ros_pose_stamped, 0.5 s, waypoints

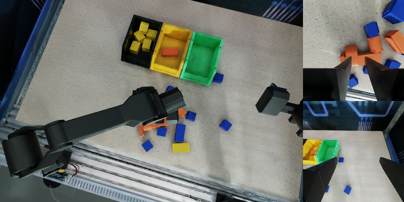R 352 -302 289, 75 3 -66, 2 -100 -2, 86. L 228 27 69, 6 -3 -100, 30 -95 5, 27. Camera 150 0 750, 19 5 -98, 26 -97 0
right_pose: {position: {x: 0.3518, y: -0.3017, z: 0.2886}, orientation: {x: -0.911, y: -0.007, z: -0.413, w: 0.013}}
right_gripper: {position: 0.0860}
left_pose: {position: {x: 0.2284, y: 0.0275, z: 0.0688}, orientation: {x: 0.988, y: 0.151, z: 0.030, w: 0.018}}
left_gripper: {position: 0.0266}

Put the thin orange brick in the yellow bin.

right_pose: {position: {x: 0.3516, y: -0.3018, z: 0.2887}, orientation: {x: -0.911, y: -0.007, z: -0.413, w: 0.013}}
left_pose: {position: {x: 0.1620, y: 0.0410, z: 0.0518}, orientation: {x: 0.983, y: 0.185, z: -0.006, w: 0.000}}
left_gripper: {position: 0.0272}
